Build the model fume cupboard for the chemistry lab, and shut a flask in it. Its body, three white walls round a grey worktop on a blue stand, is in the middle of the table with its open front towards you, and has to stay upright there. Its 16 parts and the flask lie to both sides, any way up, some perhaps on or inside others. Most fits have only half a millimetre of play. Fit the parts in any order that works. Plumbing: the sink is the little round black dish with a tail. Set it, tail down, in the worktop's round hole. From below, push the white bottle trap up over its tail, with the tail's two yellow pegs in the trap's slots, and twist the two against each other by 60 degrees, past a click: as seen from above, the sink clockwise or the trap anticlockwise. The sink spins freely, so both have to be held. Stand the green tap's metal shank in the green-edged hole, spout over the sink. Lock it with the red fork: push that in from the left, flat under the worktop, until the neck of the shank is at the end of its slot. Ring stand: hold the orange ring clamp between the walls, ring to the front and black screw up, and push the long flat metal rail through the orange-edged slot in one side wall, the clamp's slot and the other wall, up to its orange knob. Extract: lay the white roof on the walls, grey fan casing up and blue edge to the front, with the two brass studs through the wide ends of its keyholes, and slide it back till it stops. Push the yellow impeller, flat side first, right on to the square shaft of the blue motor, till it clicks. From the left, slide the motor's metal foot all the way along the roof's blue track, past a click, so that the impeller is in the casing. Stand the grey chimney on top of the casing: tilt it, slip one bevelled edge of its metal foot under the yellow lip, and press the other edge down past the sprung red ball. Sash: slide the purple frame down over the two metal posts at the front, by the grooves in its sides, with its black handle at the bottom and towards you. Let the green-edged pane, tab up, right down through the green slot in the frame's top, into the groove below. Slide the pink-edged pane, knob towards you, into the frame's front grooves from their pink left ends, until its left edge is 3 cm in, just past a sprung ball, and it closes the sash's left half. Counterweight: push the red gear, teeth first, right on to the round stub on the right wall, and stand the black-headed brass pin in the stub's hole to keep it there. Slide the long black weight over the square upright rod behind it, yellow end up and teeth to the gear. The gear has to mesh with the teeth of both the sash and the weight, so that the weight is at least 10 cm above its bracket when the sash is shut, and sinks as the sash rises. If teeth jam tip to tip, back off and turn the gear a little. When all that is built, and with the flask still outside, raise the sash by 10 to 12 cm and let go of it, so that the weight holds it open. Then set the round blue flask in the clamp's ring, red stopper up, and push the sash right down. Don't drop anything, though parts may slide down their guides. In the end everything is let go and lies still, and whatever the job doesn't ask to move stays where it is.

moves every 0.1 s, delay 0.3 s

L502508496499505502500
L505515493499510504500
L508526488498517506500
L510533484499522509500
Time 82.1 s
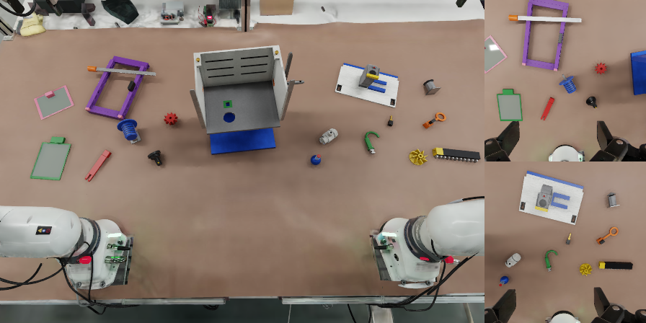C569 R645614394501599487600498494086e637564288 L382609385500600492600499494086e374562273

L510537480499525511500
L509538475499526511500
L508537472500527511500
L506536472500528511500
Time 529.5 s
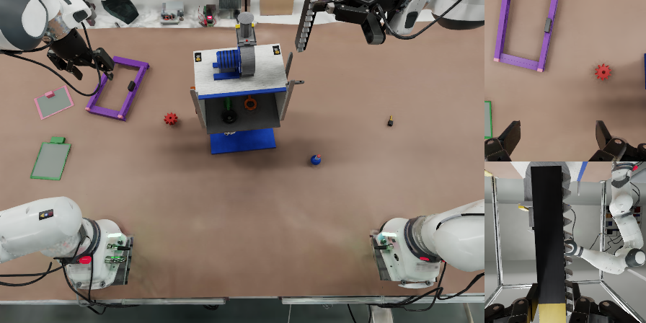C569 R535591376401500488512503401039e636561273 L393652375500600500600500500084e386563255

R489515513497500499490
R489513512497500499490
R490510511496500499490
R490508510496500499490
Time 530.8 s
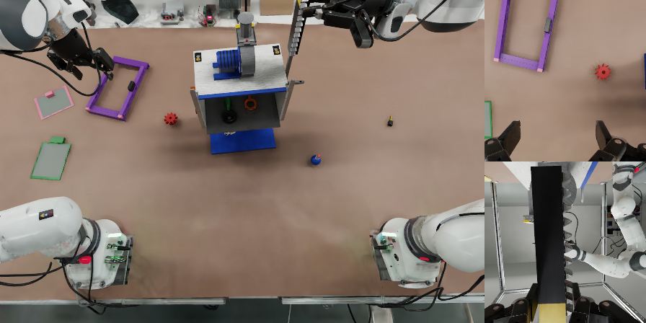C569 R531597380401501488512500401039e633562278 L393652375500600500600500500084e386563255

R502500497
R502500496
R502500496
R502500496
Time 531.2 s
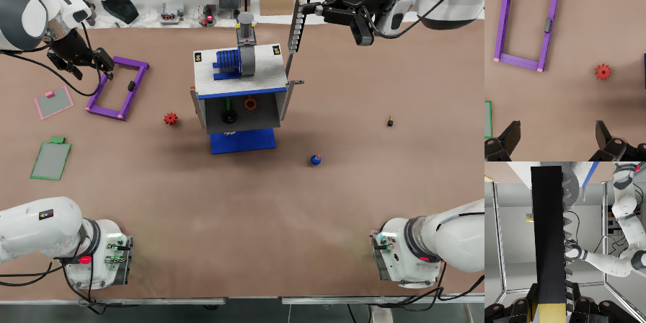C569 R532596381401501489511499401039e633562279 L393652375500600500600500500084e386563255

R502500496
R502500496
R501503496500499500490
R501505496500498501490
R501508495501497501490
R501509496501496502490
R500509498501497501490
R500508500502497501490
R499507502
R499507502
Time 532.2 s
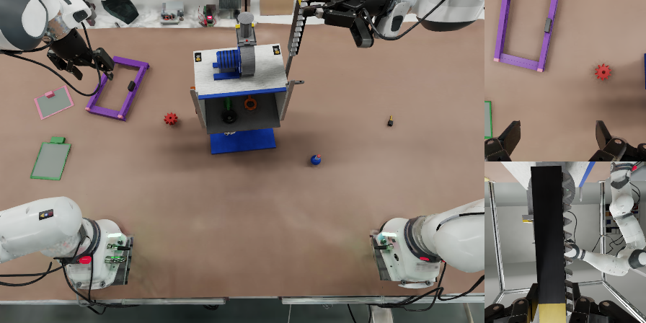C569 R532597379401500487513498401039e633562279 L393652375500600500600500500084e386563255

R499507502
R499507503
R499507503
R499505503
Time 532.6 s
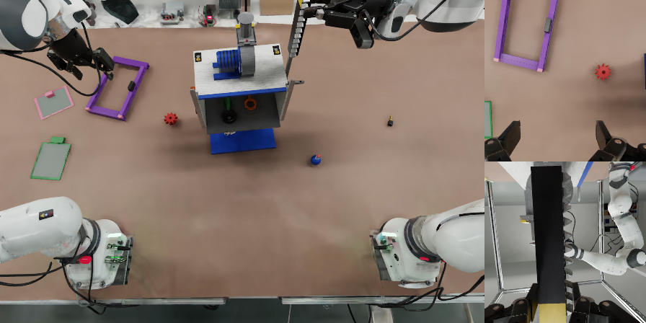C569 R532597379401500486514498401039e633562279 L393652375500600500600500500084e386563255

R499501503
R499498503
R500497502
R501497500
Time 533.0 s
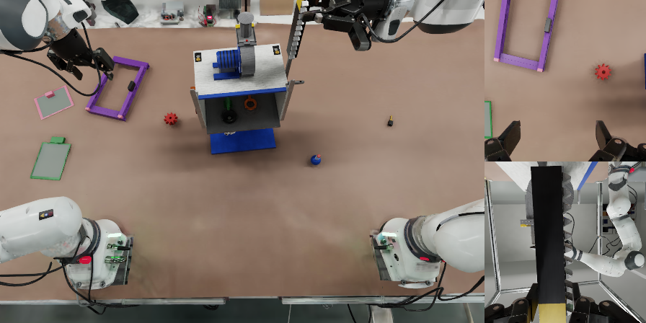C569 R532600379401499485515500401039e632563281 L393652375500600500600500500084e386563255

hold
hold
R501501499
R501501499
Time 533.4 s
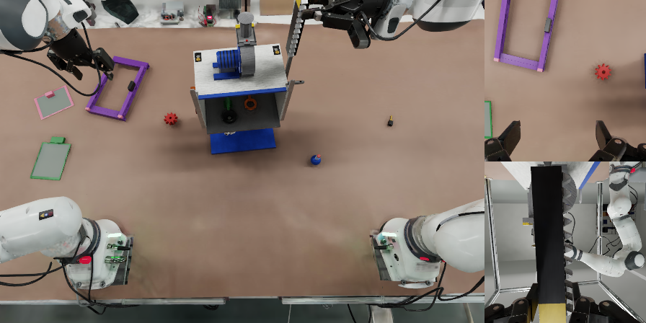C569 R531599380401499485515501401039e632563281 L393652375500600500600500500084e386563255

R501501499
R501501498
hold
hold
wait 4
